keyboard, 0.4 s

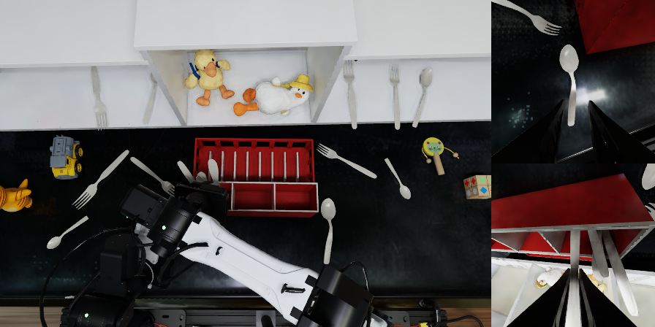R -80 708 145, 22 79 57, -97 11 22, 11. L -192 793 19, 26 86 44, 95 -15 -27, 32. Camera 848, -2 96 27, 100 2 0

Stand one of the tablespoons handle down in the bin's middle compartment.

R> r20 s9 z15 L> a1 f33 s2
